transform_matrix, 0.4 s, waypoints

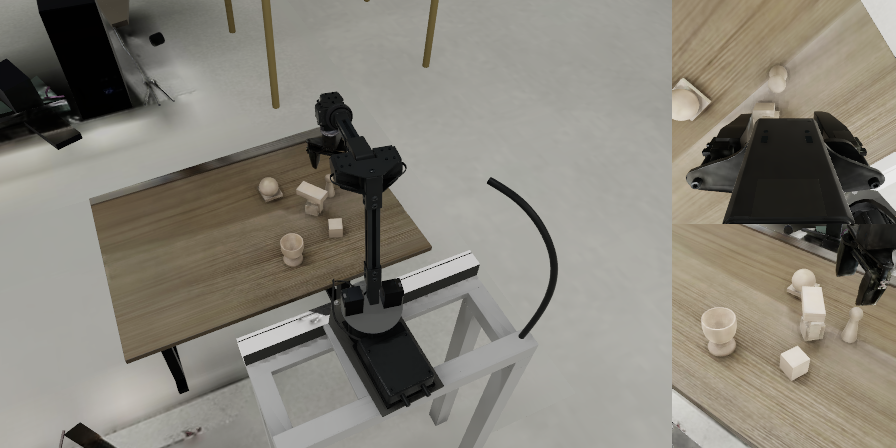R 320 -70 115, 1 0 -100, -67 -74 0, 50. Camera -469 300 969, 57 -28 -77, -44 -90 0
matrix: 0.742 -0.671 0.006 0.320 -0.671 -0.742 0.001 -0.070 0.004 -0.005 -1.000 0.115; gripper: 0.050

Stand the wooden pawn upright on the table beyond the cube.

done
